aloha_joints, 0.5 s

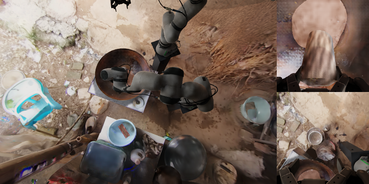R joints -15 -29 -22 -132 -11 104 63, 306 -561 501, 0 0 -100, -99 11 0, 89. L joints -16 42 -24 -92 -14 119 -62, 458 -173 224, -42 -27 -87, 55 -83 -1, 77. Camera 493 289 1413, -7 -19 -98, -93 36 0
[-0.273, 0.728, -0.421, -1.600, -0.241, 2.070, -1.091, 0.87, -0.266, -0.509, -0.386, -2.301, -0.188, 1.816, 1.107, 1.00]

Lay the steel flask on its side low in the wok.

[-0.381, 0.649, -0.366, -1.734, -0.118, 2.238, -1.217, 0.42, -0.266, -0.509, -0.386, -2.301, -0.188, 1.816, 1.107, 1.00]
